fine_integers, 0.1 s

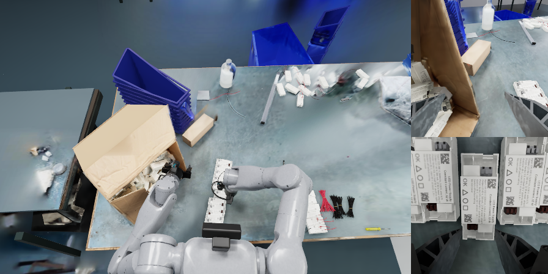R 371 -67 22, 0 0 -100, 99 -14 0, 37. L 459 191 210, 82 -13 -56, -16 -99 -1, 78. Camera -85 33 1358, 53 3 -85, 5 -100 -1
37106,-6679,2237,23725,20573,22,3746,45919,19087,20958,27062,-2296,14336,7840

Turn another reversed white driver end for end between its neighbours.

37047,-7006,2248,23663,20672,-109,5246,45918,19086,20957,27062,-2296,14336,7840
